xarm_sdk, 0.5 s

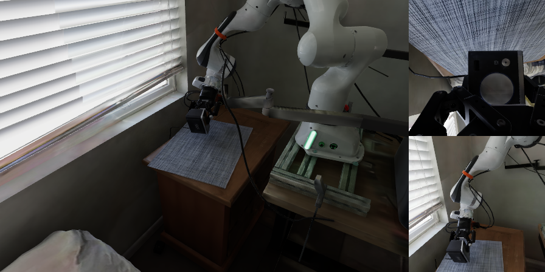R 477 19 90, -16 80 -57, -98 -5 20, 76. Camera -48 865 685, 42 -71 -56, -86 -51 0
arm.set_servo_cartesian([476.9, 18.8, 89.6, 161.2, 52.7, -102.2])
arm.set_gripper_position(749)

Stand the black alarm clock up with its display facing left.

arm.set_servo_cartesian([462.7, 53.0, 115.1, 153.2, 33.7, -124.5])
arm.set_gripper_position(362)
